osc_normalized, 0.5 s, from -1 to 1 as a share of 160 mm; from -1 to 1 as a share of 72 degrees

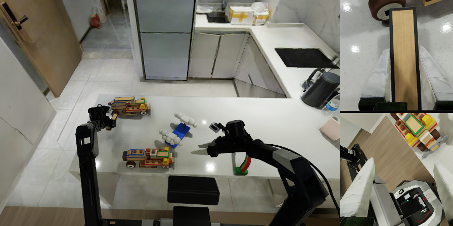R 312 -64 243, 14 85 -50, 70 -45 -56, 70. L 594 438 57, 70 -12 -70, -17 -98 0, 31. Camera -76 50 957, 64 2 -77, 4 -100 1

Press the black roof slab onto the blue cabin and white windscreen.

[0.000, 0.000, 0.000, 0.000, 0.000, 0.000, -0.43, 0.002, 0.004, 0.009, 0.000, 0.000, 0.000, 1.00]
